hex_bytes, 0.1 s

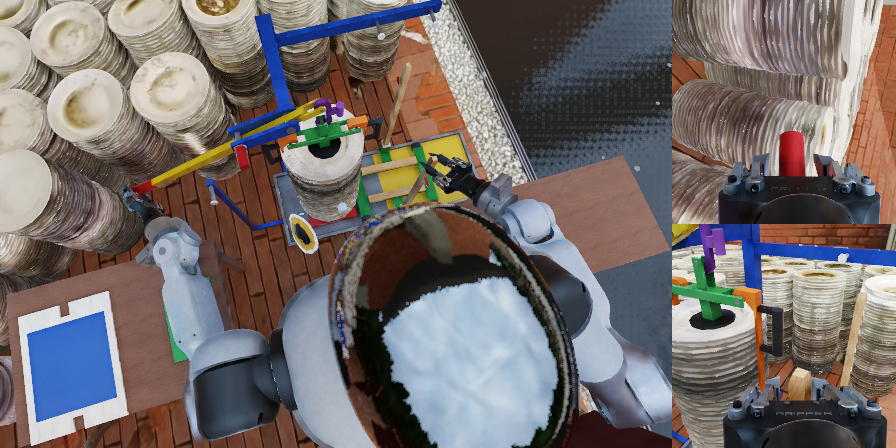R 240 909 392, -60 43 68, 75 -1 67, 33. L -563 979 330, -64 39 66, -42 -90 13, 50. Camera 1474, 0 97 23, 100 0 0

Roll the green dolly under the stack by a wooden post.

8227778418317FD7F3B0C800800800800800800833
